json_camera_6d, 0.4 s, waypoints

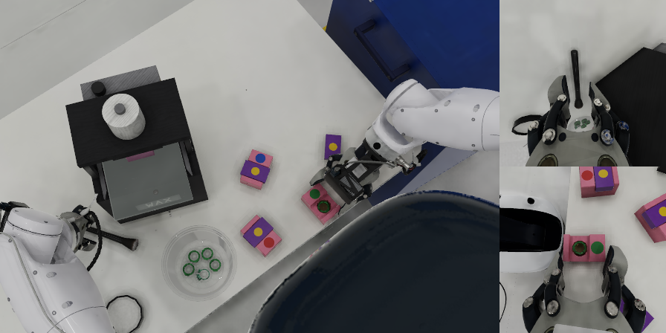R 157 61 1061, -58 65 49, -63 -74 24, 72. L -314 119 1027, 5 0 100, 33 -94 -2, 32. Camera 1052, 0 -31 -95
{"right": {"position": [0.157, 0.061, 1.061], "rotation": [-0.516, 0.177, -0.838, -0.635, -0.736, 0.235], "gripper": 0.072}, "left": {"position": [-0.314, 0.119, 1.027], "rotation": [-0.943, -0.331, 0.049, 0.330, -0.944, -0.020], "gripper": 0.032}}

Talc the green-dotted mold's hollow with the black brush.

{"right": {"position": [0.157, 0.061, 1.062], "rotation": [-0.511, 0.174, -0.842, -0.639, -0.732, 0.237], "gripper": 0.055}, "left": {"position": [-0.316, 0.128, 1.049], "rotation": [-0.942, -0.332, 0.052, 0.332, -0.943, -0.015], "gripper": 0.013}}
